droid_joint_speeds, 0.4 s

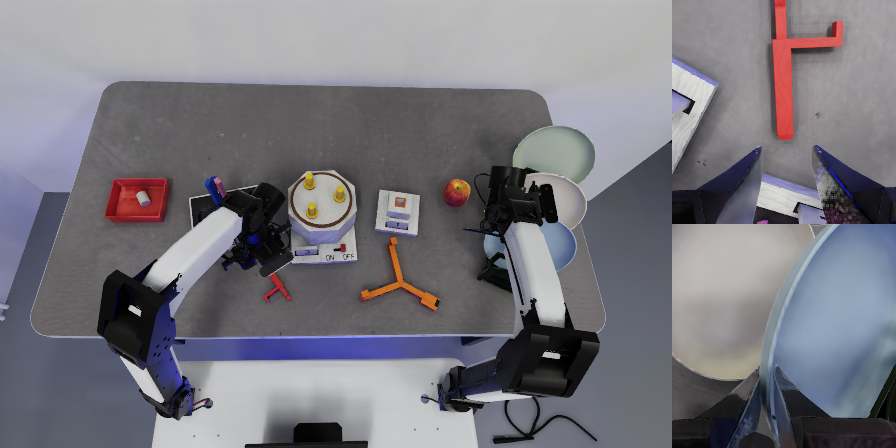R joints -7 90 74 -41 33 72, 372 -449 163, 33 -60 -73, -94 -12 -33, 6. L joints -29 106 83 -65 0 116, 304 132 78, -2 -1 -100, -58 82 0, 31. Camera -1 -6 942, 41 -4 -91, -2 -100 3

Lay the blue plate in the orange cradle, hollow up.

[-0.01, 0.02, 0.48, -0.28, 0.02, -0.04, 1.00, 0.00, 0.00, 0.00, 0.00, 0.00, 0.00, 0.64]
